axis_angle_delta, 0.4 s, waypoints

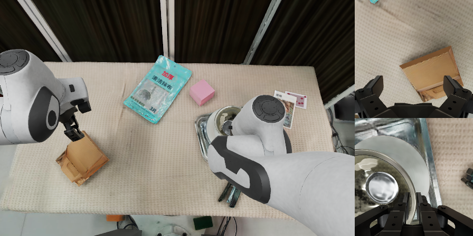R 427 -205 99, 8 0 -100, -100 -6 -8, 10. L 423 303 191, 0 0 -100, -91 -43 0, 85. Camera 183 -21 892, 37 2 -93, 6 -100 1

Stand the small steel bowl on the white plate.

right position: 0.5 0.1 -3.6; rotation: 0.04 -0.95 -0.29 0.2; gripper: 0.0
left position: 0.0 0.0 0.0; gripper: 8.5
